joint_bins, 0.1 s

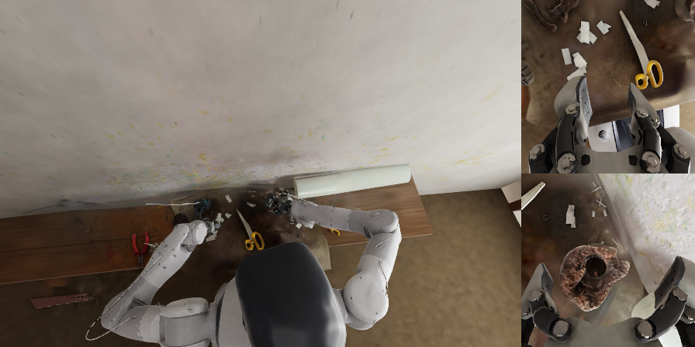R joints -20 -49 -28 -91 -33 14 7, 479 -63 123, 57 55 -62, 81 -50 31, 125. L joints 83 -35 -58 -120 22 32 -59, 365 226 203, 35 -24 -91, -11 -97 22, 44. Camera 66 23 1395, 40 -3 -91, -11 -99 -2

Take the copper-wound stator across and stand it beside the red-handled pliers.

125 128 129 128 128 131 126 255 127 128 128 128 128 128 127 91
